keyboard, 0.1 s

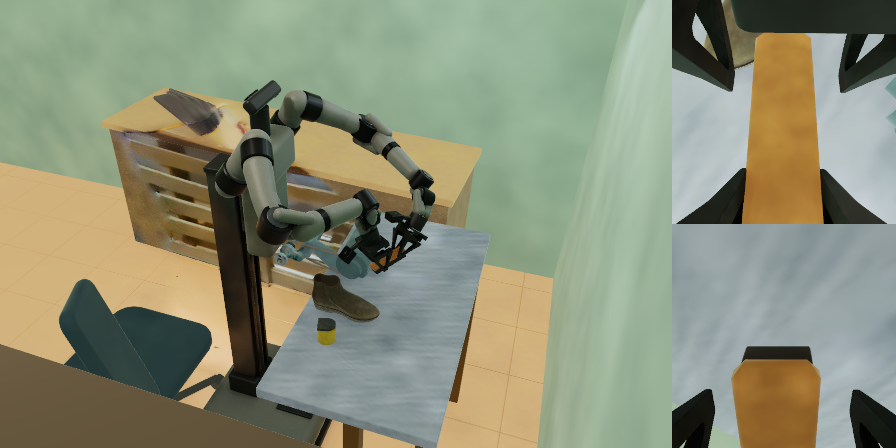R 132 1124 1432, 29 96 1, -47 13 87, 65. L 190 1106 1464, -51 76 -40, -47 14 87, 33. Camera 1250, 0 56 83, 100 0 0

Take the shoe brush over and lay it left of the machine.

R> a12 r11 s6 e1 L> d1 f1 w5 q1 x11
